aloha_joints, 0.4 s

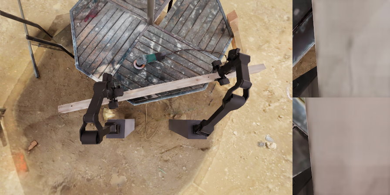R joints -19 130 112 -76 0 58, 403 -449 56, -5 1 -100, -97 -22 5, 44. L joints 1 85 56 -64 0 78, 229 314 66, -5 0 -100, -97 -23 5, 46. Camera 81 73 866, 19 1 -98, 1 -100 -1
[0.015, 1.487, 0.976, -1.109, 0.003, 1.356, 0.53, -0.331, 2.263, 1.954, -1.318, 0.008, 1.018, 0.52]

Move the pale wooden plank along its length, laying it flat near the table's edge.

[0.108, 1.478, 0.980, -1.104, -0.007, 1.450, 0.00, -0.283, 2.204, 1.879, -1.276, -0.005, 1.066, 0.00]
